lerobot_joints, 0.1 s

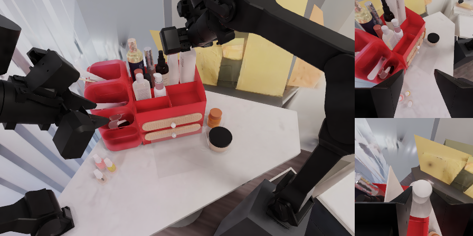R joints -14 99 104 -47 14 12, 409 -65 295, 73 24 -64, 31 -95 0, 21. L joints 8 51 75 -70 -1 0, 139 139 301, 45 -54 -71, -78 -63 -1, 49. Camera -101 -10 571, 63 -3 -78, -5 -100 0
{"right_j1.pos": -13.5, "right_j2.pos": 98.9, "right_j3.pos": 104.0, "right_j4.pos": -46.6, "right_j5.pos": 13.6, "right_j6.pos": 11.8, "right_grip.pos": 24, "left_j1.pos": 7.8, "left_j2.pos": 50.7, "left_j3.pos": 75.2, "left_j4.pos": -69.7, "left_j5.pos": -0.6, "left_j6.pos": 0.1, "left_grip.pos": 57}

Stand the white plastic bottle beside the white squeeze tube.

{"right_j1.pos": -13.5, "right_j2.pos": 98.3, "right_j3.pos": 101.7, "right_j4.pos": -44.7, "right_j5.pos": 13.8, "right_j6.pos": 11.7, "right_grip.pos": 11, "left_j1.pos": 7.8, "left_j2.pos": 50.7, "left_j3.pos": 75.2, "left_j4.pos": -69.7, "left_j5.pos": -0.6, "left_j6.pos": 0.1, "left_grip.pos": 57}
